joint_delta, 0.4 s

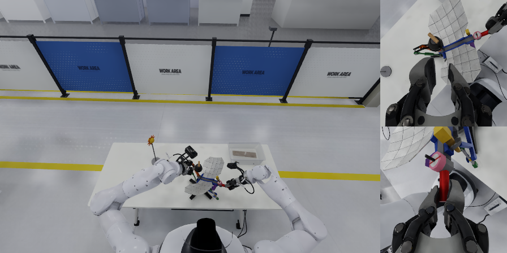R joints -20 -30 28 -94 24 1 71, 423 -181 262, 1 69 -72, 42 -66 -62, 17. L joints 0 -44 -30 -118 9 20 -69, 446 44 437, 53 -52 -67, -73 -68 -4, 21. Camera -101 44 1323, 70 2 -71, 3 -100 0

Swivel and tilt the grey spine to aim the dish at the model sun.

R489513497495507478482485 L500500500500500500500501
